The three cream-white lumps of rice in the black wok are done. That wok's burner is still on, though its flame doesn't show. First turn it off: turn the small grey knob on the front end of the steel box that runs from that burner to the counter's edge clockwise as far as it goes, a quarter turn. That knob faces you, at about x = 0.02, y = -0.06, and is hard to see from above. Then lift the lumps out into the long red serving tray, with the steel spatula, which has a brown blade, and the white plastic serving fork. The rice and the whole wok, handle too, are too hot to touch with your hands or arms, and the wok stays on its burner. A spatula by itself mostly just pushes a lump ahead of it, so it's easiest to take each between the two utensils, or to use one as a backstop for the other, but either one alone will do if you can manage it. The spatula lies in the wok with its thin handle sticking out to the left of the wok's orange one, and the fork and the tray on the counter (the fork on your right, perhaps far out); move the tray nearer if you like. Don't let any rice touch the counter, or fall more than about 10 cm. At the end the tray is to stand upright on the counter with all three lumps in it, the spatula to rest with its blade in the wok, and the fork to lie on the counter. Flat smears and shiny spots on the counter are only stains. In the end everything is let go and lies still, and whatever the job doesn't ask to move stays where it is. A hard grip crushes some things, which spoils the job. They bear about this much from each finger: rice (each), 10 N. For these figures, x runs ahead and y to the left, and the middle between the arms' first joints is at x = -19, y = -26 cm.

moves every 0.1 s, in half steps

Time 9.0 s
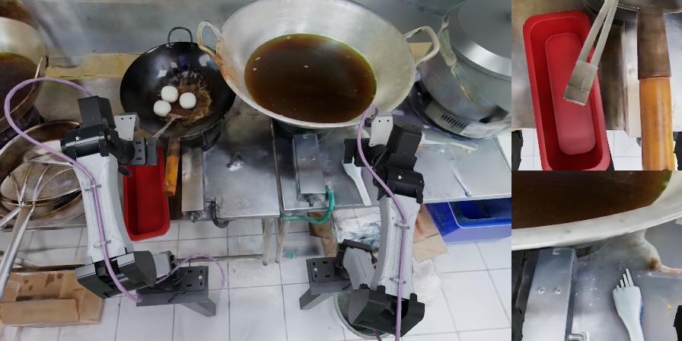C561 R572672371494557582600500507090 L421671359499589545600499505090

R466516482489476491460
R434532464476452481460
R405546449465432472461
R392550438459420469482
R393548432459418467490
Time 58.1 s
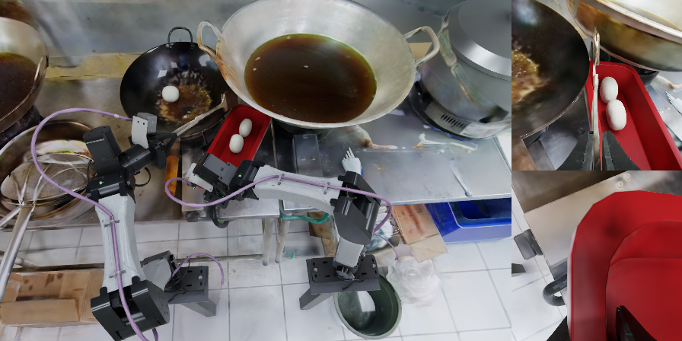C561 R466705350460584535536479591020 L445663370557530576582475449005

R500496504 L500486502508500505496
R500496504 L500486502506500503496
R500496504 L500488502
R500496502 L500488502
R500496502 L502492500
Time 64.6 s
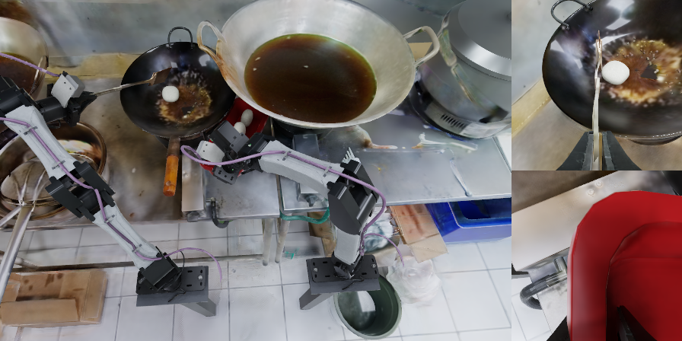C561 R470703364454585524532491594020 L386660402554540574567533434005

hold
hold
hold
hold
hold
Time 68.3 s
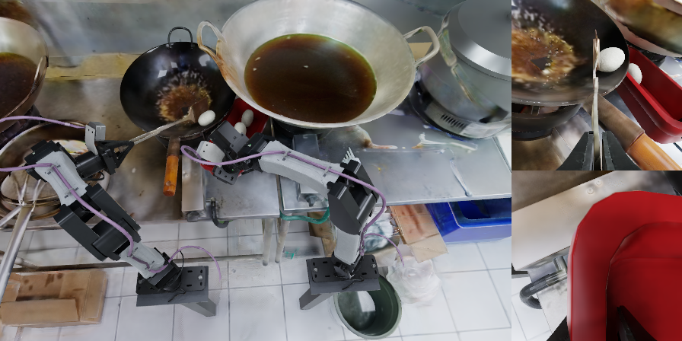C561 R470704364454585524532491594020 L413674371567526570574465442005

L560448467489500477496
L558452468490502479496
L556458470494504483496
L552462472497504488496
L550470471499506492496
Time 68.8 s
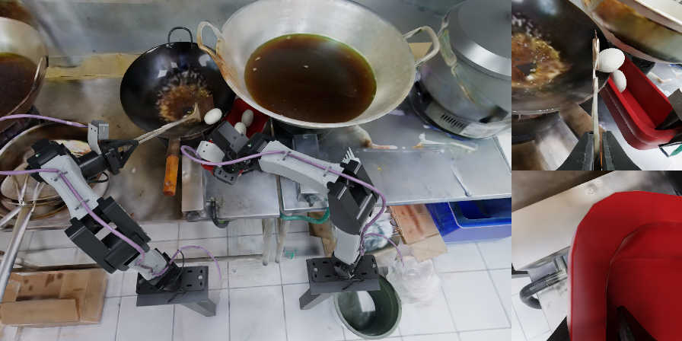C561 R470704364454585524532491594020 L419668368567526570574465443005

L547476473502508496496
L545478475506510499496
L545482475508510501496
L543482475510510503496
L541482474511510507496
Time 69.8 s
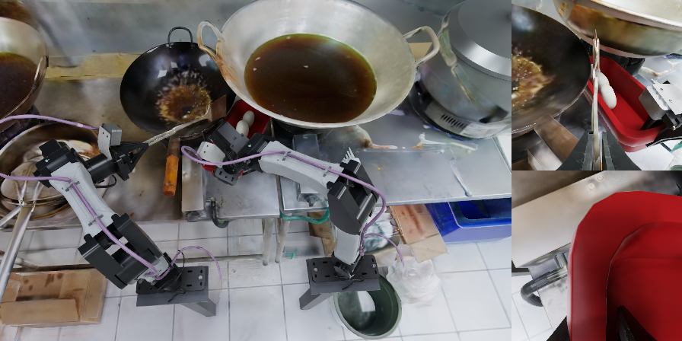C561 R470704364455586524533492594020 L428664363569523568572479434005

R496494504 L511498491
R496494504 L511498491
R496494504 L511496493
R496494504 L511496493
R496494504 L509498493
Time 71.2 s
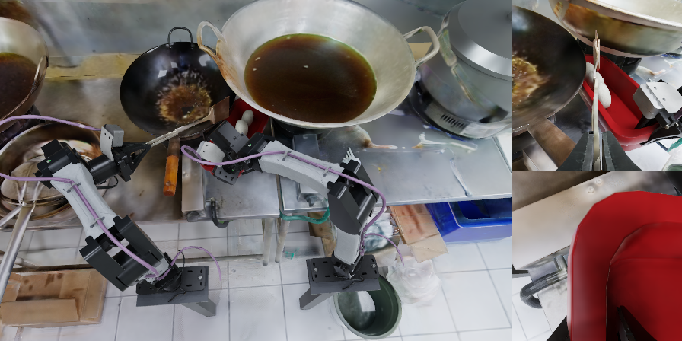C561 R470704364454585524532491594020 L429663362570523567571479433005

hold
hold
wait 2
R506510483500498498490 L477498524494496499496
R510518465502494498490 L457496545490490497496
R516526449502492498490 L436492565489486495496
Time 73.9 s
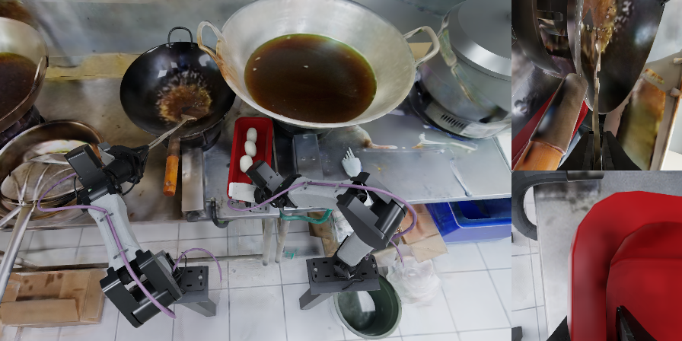C561 R490733354451583525505474597020 L421682371534539585507408539005

R500542484498494504490 L466512520507476507496
R500542484 L468504519511482511496
R500542484498496502490 L468506517511484513496
R500534484 L470502515508486515496
R502528482 L472496515506488515496
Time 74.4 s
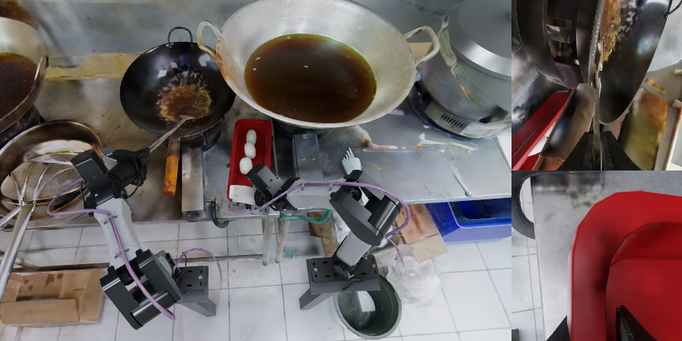C561 R490736354450583525505473596020 L421685372532538587504408539005

R504522484 L472494513506488515496
R504522484 L472494513506488515496
R506522485 L472494513504488515496
R506524483 L473492511504488515496
R506522485 L475492511505488513496
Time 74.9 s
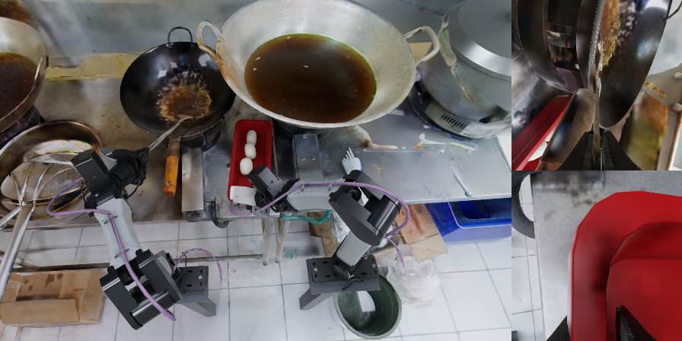C561 R491738353450583526505473596020 L420685372529538588505408538005

R501516488 L479492508505492511496
R497506492 L485492506503494506496
R494498495 L492494503
R492496495 L496494502
R496498496 L498494502
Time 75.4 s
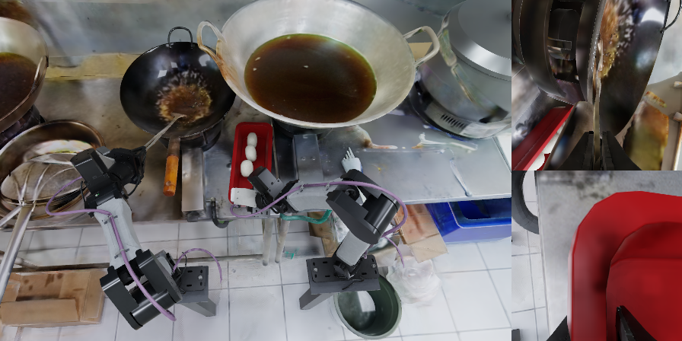C561 R491739353450583525505474596020 L417685373524538589507408538005

R499500494 L500496502
R500500496 L502494502
L502496502
L500496502
L500496502
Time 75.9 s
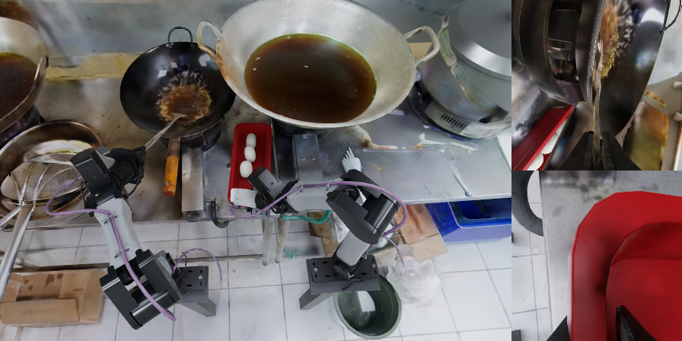C561 R491739352449583524504475597020 L417685373524538589507408538005

L502496500
L502496500
L502496500
L502496500
L502496500
L502496500
L502496500
L502496500
R502504500 L502498500
R500508500 L502500500
R500512500 L502502500
R500516500 L500504500
R500520500 L500504500
R500522502 L500506500
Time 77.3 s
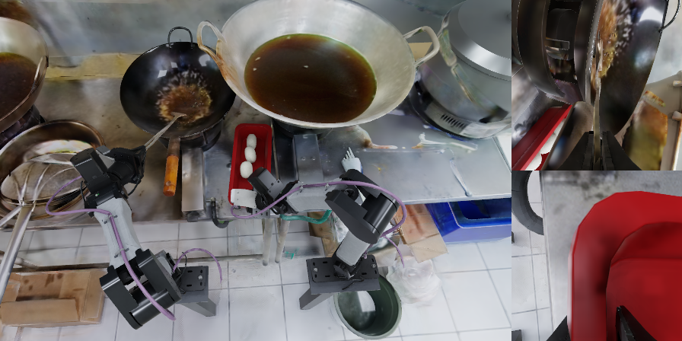C561 R491740352449583524504475597020 L417685373525538589507407537005

R500524500 L502506500
R502528498 L502506500
R504528496 L502508498
R507528495 L500508498
R509528493497500494490 L500508498
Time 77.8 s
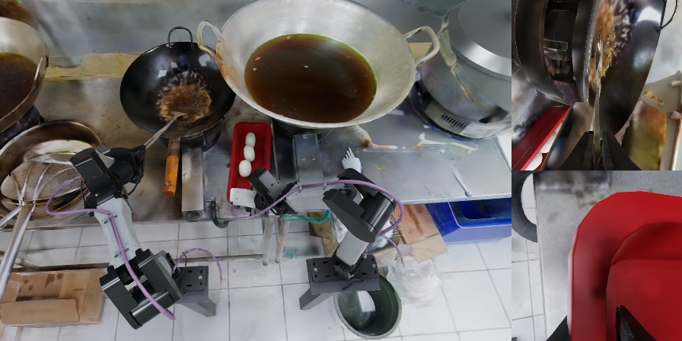C561 R489740353447581526505473596020 L417684374525537590508407536005

R511528493497500494490 L500510498
R511528493497500494490 L502508498
R511528491495500493490 L502506498
R515528490495500491490
R500500500500500500490
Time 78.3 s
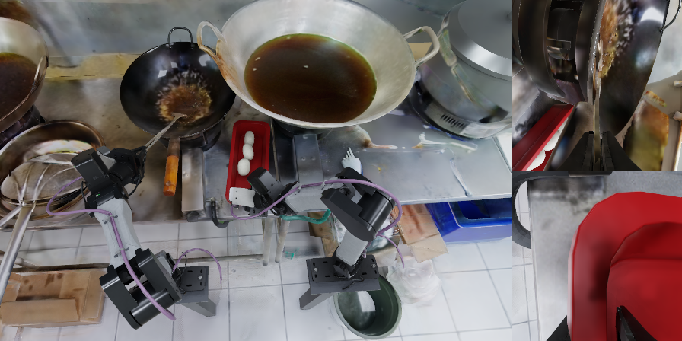C561 R488740354445579527506471596020 L417685373525538589507407537005

R500500500
R502498498
R502498498
hold
R504496496 L500502500500500500534
R504496496494500495490 L500502500500500500534
R507496495493500493490 L500506500498500500522
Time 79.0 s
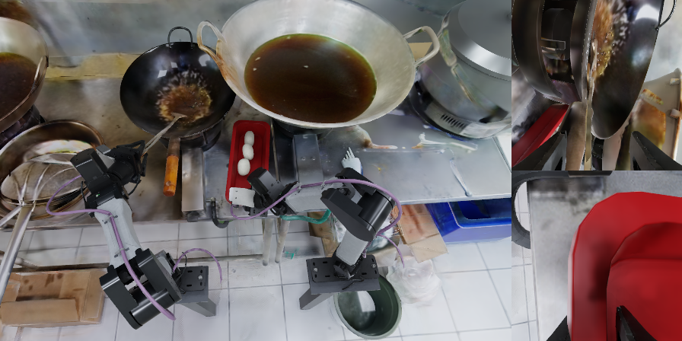C561 R488740354445579527506471596020 L418684374525536590508407535037

R507496493491500491490 L498512498
R509496493489500491490 L498514496494498497500
R509496493491500491490 L498516496494498497500
R507494495493500493490 L498516496494498497500
R505494494492500495490 L500514498
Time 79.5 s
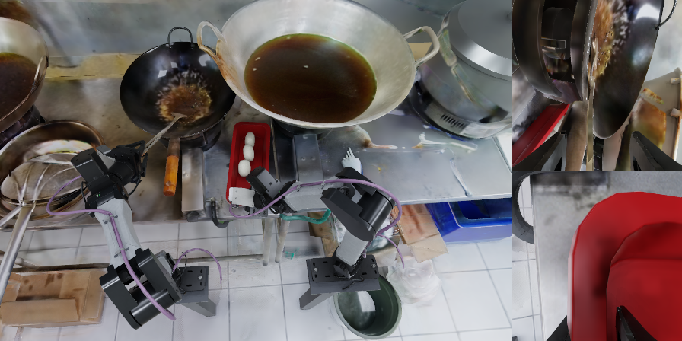C561 R489740354448581525505474596020 L418685374526536590508407535037

R504494496494500495490 L500512498
R504494496494500495490 L498512498
R504494496 L498512498
R504494496 L498512498
R502496496 L498510498
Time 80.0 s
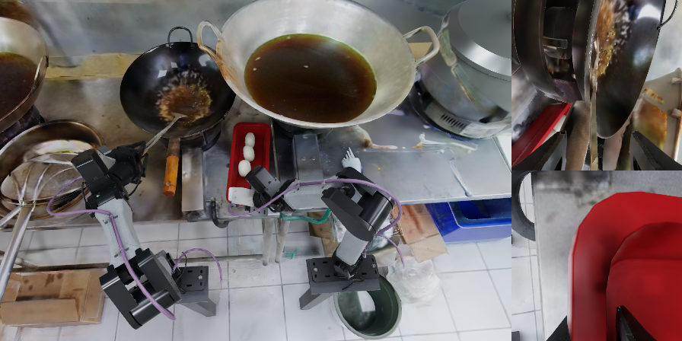C561 R489740353450583524504474597020 L418685374526536590508407535037

R502496496 L498508498
R500496496 L498506500
R500496496 L498506500
R500496496 L498506500
R500496498
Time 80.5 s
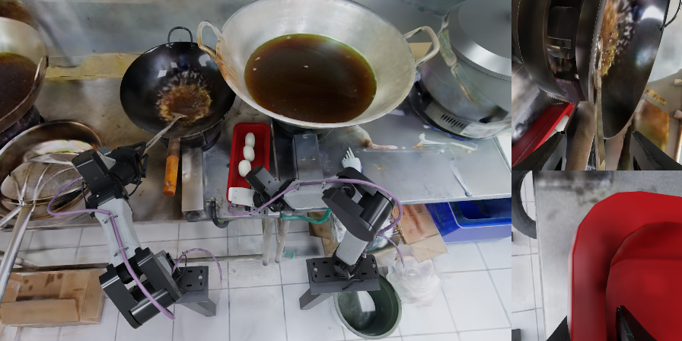C561 R489740353450583524504475597020 L418686373526537589507407537037

hold
hold
hold
hold
hold
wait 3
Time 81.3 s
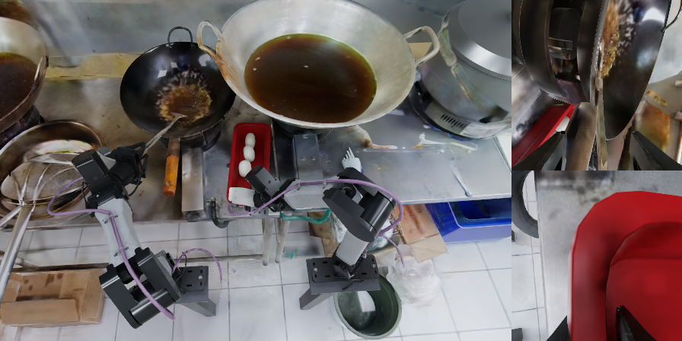C561 R489740353450584523504475597020 L418686373525538589507407537037

R498498502500500502533 L494490479
R498498502500500502533 L489482458
R498500500500500502527 L486472442
R500504498 L495462435504506502500
R515484490 L501456436506510503500
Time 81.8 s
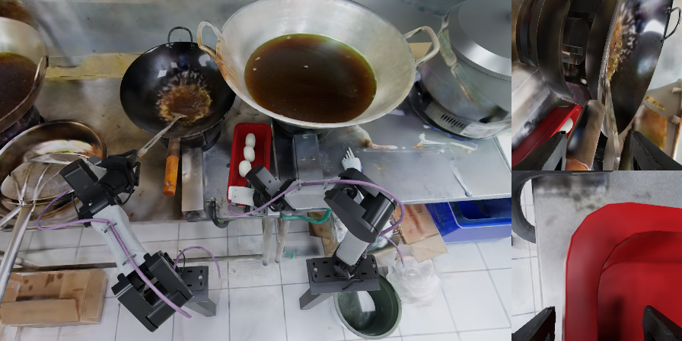C561 R489738354449582524505474597052 L413685366521539590504408539037

R532464483 L501452436506512503500
R543444475 L499448436504514502500
R556446470494498495500 L501442434504514502500
R567458463491498489500 L511456453504516500500
R571468458489496487500 L525478473504516496500
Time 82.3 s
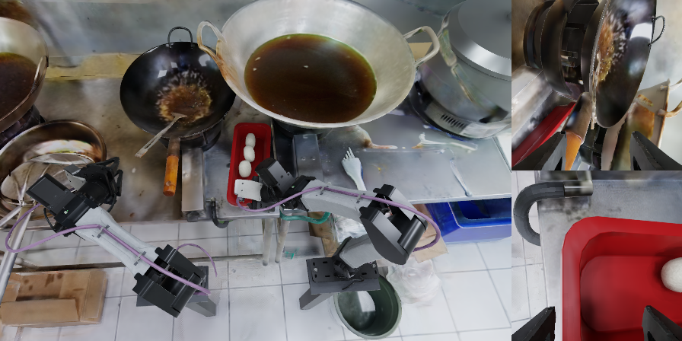C561 R494722352445578528508471595052 L407676354519539590507408538037

R581464459488496485500 L531494489503516494500
R589456460489494487500 L525492497504512496500
R595446462489494487500 L516490498506508499500
R597442461489492489500 L514488500506508499500
R569470463487492488500 L510488501506506501500
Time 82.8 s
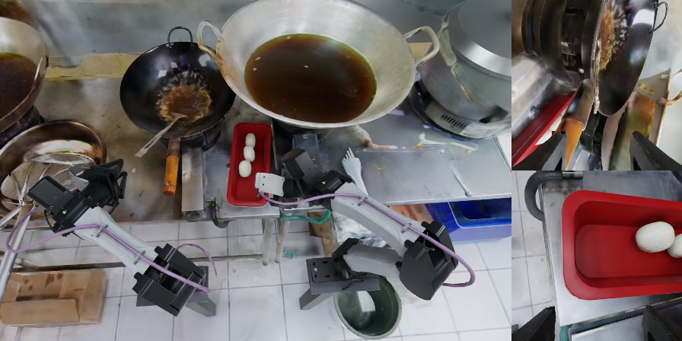C561 R509706350445578531510470595052 L410676353524538589506408538037

R542502465485490486500 L506490501
R520528468483490486500 L502492500
R511528475487492488500 L502494500
R506522483491494493500 L500494500
R504518486493494493500 L500496500
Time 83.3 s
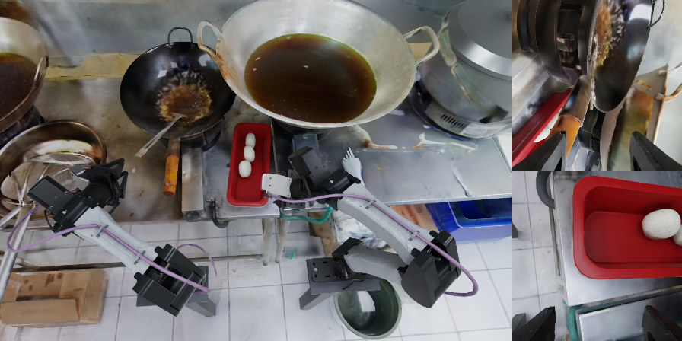C561 R513706347448581527507473596052 L411675353525537590507407536037

R503516490492496495500 L498496500
R503512492494496495500
R500506496
hold
hold
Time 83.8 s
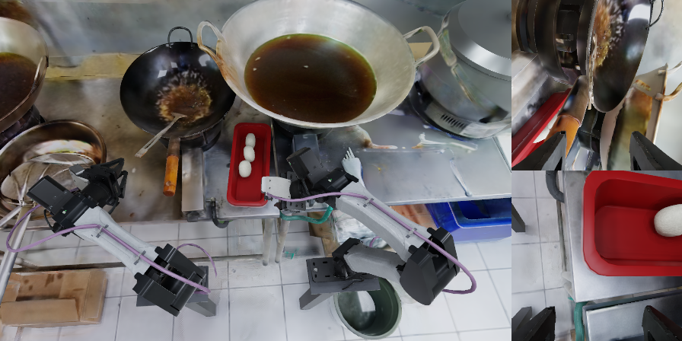C561 R514708345449583523504476597052 L411675353525536590507407536037

hold
hold
hold
hold
hold
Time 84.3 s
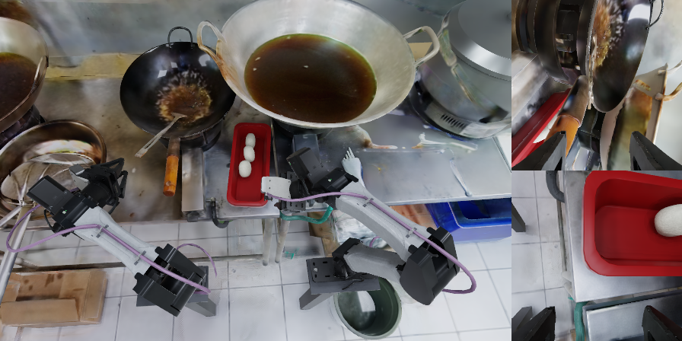C561 R514708345449583523504476597052 L411675353525536590507407536037

hold
hold
hold
hold
hold
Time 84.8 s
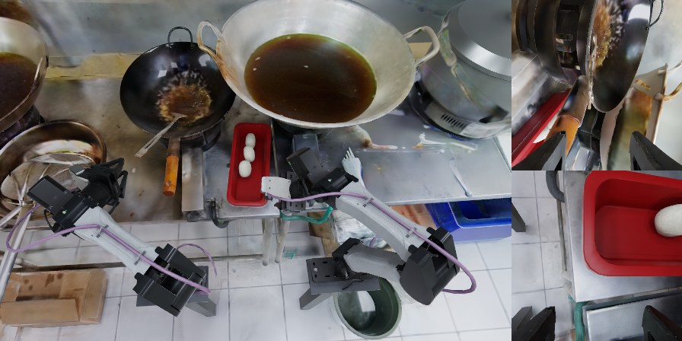C561 R514708345449583523504476597052 L411675353525536590507407536037

done
